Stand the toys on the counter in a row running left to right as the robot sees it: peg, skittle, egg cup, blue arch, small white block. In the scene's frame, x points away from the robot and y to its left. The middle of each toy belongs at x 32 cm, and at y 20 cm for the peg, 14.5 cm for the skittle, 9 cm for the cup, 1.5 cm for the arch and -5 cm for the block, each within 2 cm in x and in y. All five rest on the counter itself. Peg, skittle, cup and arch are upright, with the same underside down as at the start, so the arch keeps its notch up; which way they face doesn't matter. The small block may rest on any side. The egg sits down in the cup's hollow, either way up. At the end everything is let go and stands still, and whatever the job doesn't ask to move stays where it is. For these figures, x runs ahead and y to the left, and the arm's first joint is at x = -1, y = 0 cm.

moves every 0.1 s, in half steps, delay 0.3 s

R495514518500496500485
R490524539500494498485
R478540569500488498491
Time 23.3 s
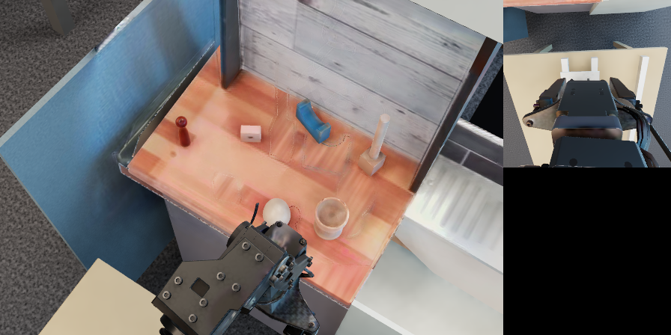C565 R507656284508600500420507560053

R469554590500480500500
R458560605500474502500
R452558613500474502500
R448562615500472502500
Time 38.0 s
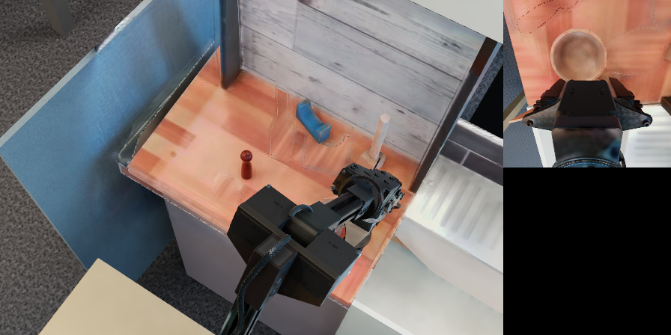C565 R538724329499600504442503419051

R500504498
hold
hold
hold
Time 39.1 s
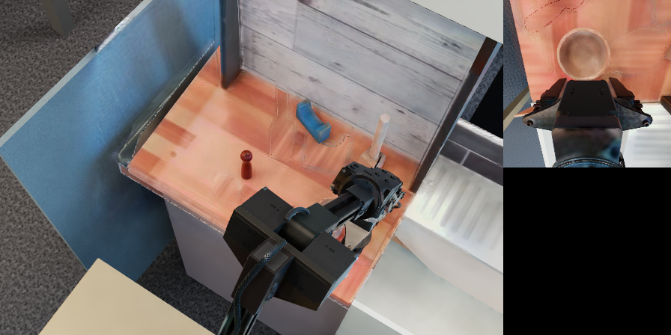C565 R537720329498600504442502418051

R457476518500572500500
R462494540500572502500
R474502542500552502500
R480500537500530502500
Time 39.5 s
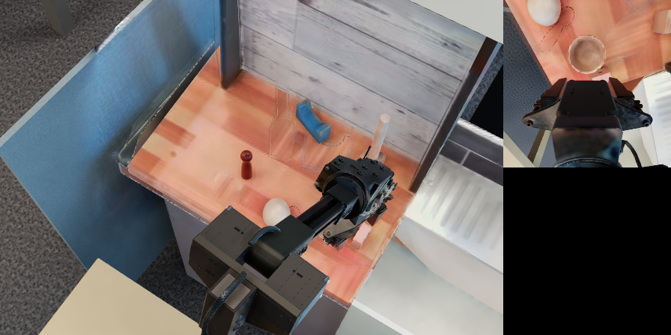C565 R533711327500600505414503450051

R487502519498514502500
R492498508
R496496504
R496498504
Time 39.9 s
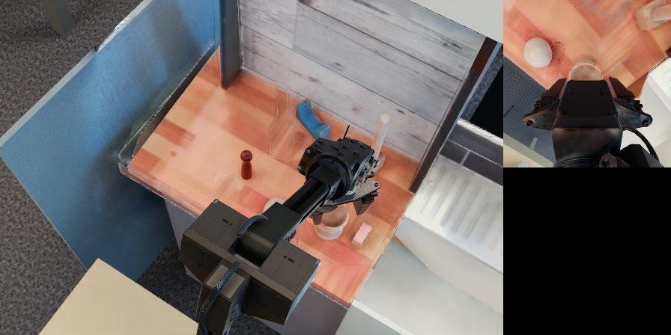C565 R529711333502600506402503480051

R496496504
R496496502
R496498502
R496498502
hold
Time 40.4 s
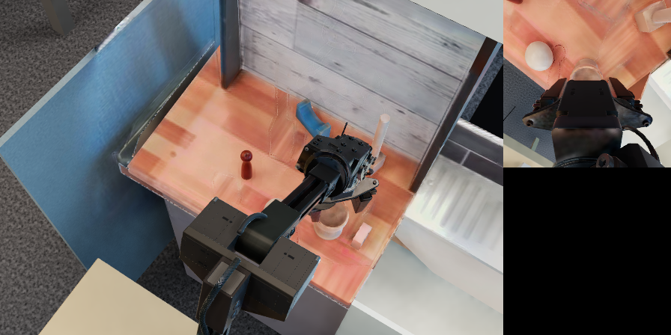C565 R529711334502600505402503481051

hold
hold
R504520496500504500500
R506540492500506500500
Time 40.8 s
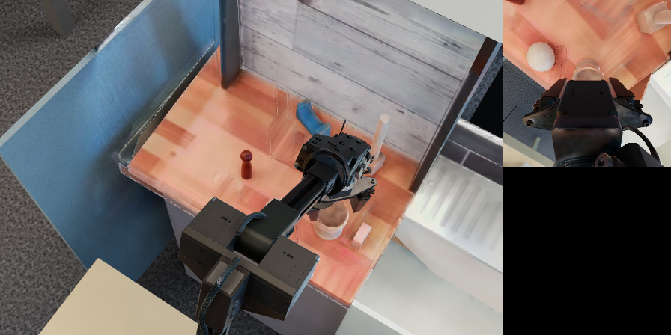C565 R528711334501600505402502481051

R506544492
R502540492
R500524494498502500460
R500510496500502502460
R502504496500502500460
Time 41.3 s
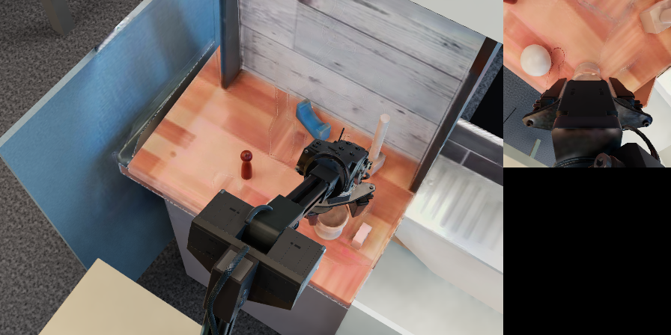C565 R529716334502600505402502483051

R502506496500500500460
R500506496500500500460
R502492500
R502478502
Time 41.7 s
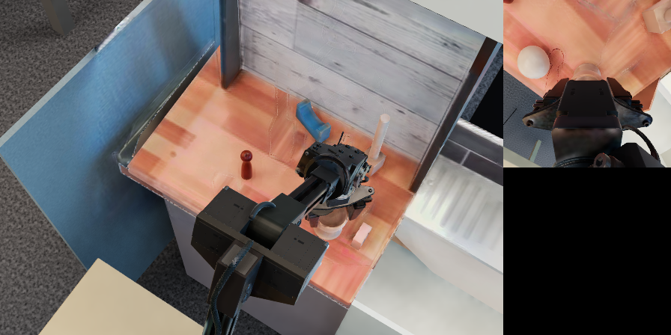C565 R529717334501600504401502483046

R502460502
R500450500
R504460506506500498490
R504480506
R502494502
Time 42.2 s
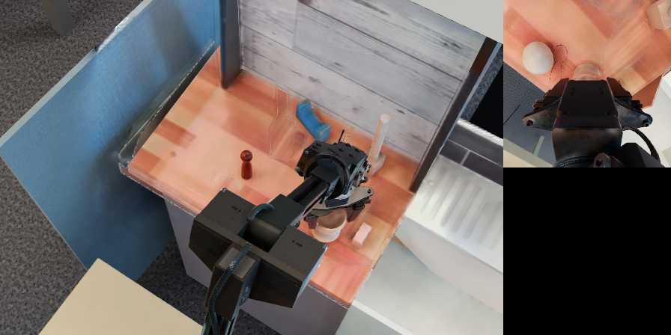C565 R528715333500600502401500483046

R502496502
R502494500
R502494502
R502496500
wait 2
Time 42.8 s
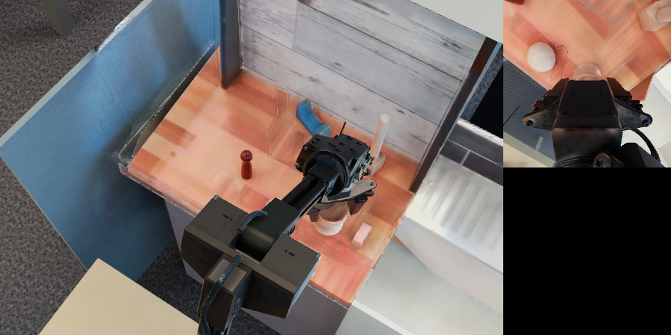C565 R528712333501600504401501483046

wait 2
R485494513500494500490
R467488526500490500490
R457496554500478500490
R452504577498466502490
R452514573498464500490
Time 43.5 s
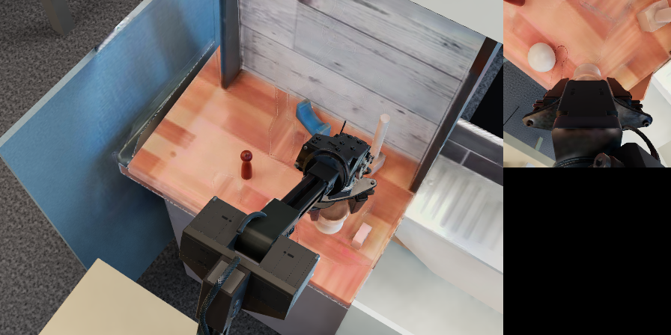C565 R528711334501600504402501482046

R449532551494466498490
R449534527496476496490
R451534511498484498490
R468530500498492498490
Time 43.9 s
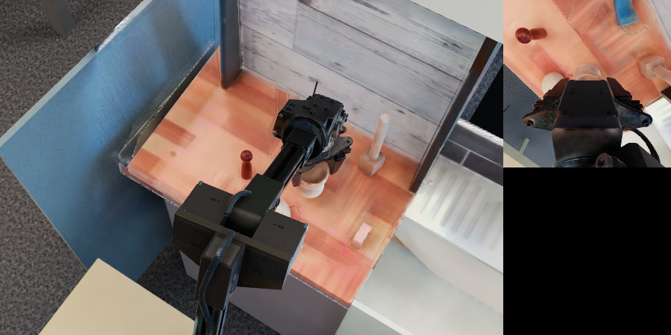C565 R520710347500600506406502467046

R482530495
R494524498
R496518498
R496514498500498498514
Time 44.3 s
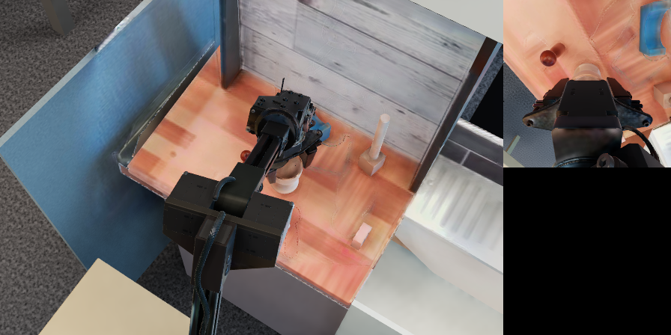C565 R513715350500600505409502458046

R498508498500498498509
R498508496498498498507
R496508498
R498506498
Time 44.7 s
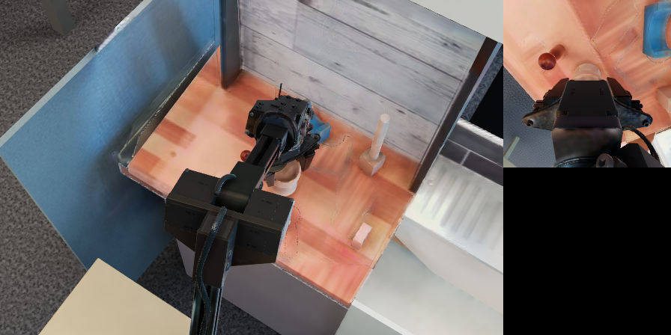C565 R512717350500600505409502458049

R498506498
R498504498
hold
hold
